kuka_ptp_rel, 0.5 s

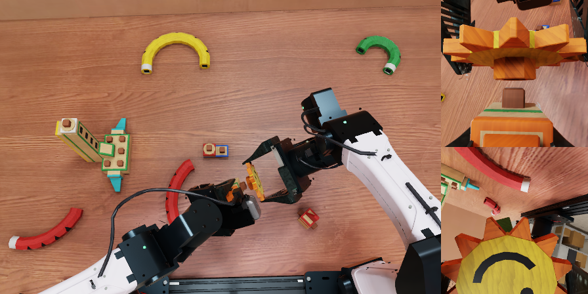R joints 16 86 60 -60 -56 75, 209 -44 181, -20 80 -57, -87 -40 -27, 81. L joints -60 55 27 -5 -15 28, 195 5 167, 64 -56 -53, -76 -38 -52, 31. Camera 19 24 908, 34 1 -94, -2 -100 -1

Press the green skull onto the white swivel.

R: PTP_REL {A1 0.55, A2 -0.28, A3 0.07, A4 0.11, A5 0.44, A6 0.77}
R: GRIP(39.7)
L: PTP_REL {A1 -0.08, A2 -0.58, A3 0.07, A4 -0.27, A5 0.25, A6 0.00}
L: GRIP(0.0)
